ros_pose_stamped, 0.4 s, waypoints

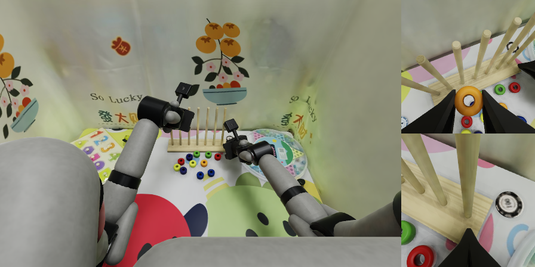R 615 -53 35, 66 34 -67, 47 -88 1, 0. L 589 110 202, 65 -27 -70, -40 -92 -2, 27. Base. Camera 67 60 667, 70 0 -71, 0 -100 1
right_pose: {position: {x: 0.6145, y: -0.0532, z: 0.0350}, orientation: {x: -0.886, y: -0.221, z: -0.397, w: 0.096}}
right_gripper: {position: 0.0000}
left_pose: {position: {x: 0.5887, y: 0.1096, z: 0.2017}, orientation: {x: 0.903, y: -0.194, z: 0.378, w: 0.070}}
left_gripper: {position: 0.0269}
base: {forward: 0.0000, left: 0.0000, turn_left: 0.000}

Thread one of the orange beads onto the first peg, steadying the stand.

right_pose: {position: {x: 0.6163, y: -0.0515, z: 0.0306}, orientation: {x: -0.884, y: -0.222, z: -0.400, w: 0.097}}
left_pose: {position: {x: 0.6004, y: 0.1361, z: 0.2348}, orientation: {x: 0.907, y: -0.179, z: 0.376, w: 0.063}}
left_gripper: {position: 0.0219}
base: {forward: 0.0000, left: 0.0001, turn_left: 0.000}
